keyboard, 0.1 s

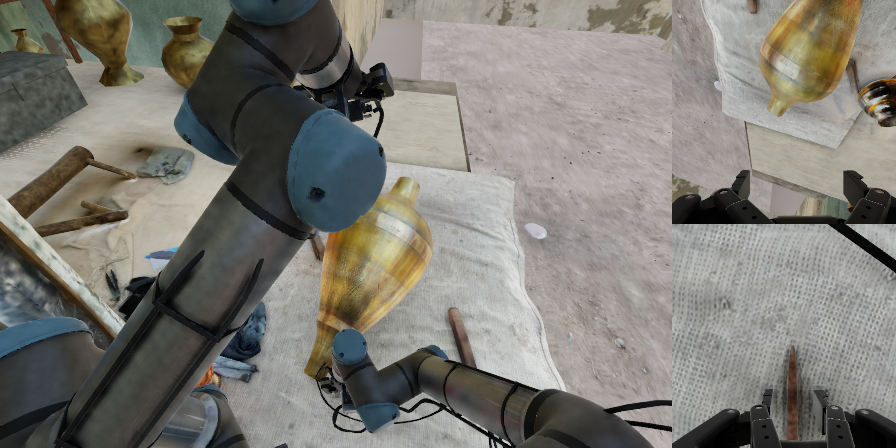R 40 963 284, 0 100 0, -100 0 -7, 42. L 33 241 528, 28 67 68, -95 29 11, 88. Camera 981, 1 71 71, 100 -1 0

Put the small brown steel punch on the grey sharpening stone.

R> x13
